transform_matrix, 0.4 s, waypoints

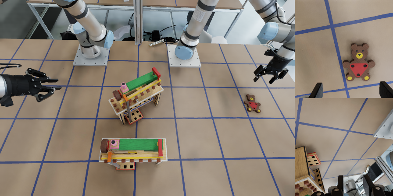R 513 -345 301, -54 47 -70, -83 -44 35, 34. L 383 752 166, 25 -3 -97, 17 99 1, 86. Camera 869 24 809, -50 5 -87, 2 100 4
right matrix: 0.146 -0.829 -0.540 0.513 -0.768 -0.439 0.466 -0.345 -0.623 0.347 -0.701 0.301; gripper: 0.034
left matrix: -0.953 0.170 0.249 0.383 0.167 0.985 -0.034 0.752 -0.252 0.009 -0.968 0.166; gripper: 0.086

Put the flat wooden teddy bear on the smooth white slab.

right matrix: 0.145 -0.829 -0.540 0.513 -0.769 -0.438 0.466 -0.345 -0.623 0.347 -0.701 0.301
left matrix: -0.954 0.171 0.248 0.388 0.167 0.985 -0.037 0.792 -0.251 0.006 -0.968 0.060; gripper: 0.085
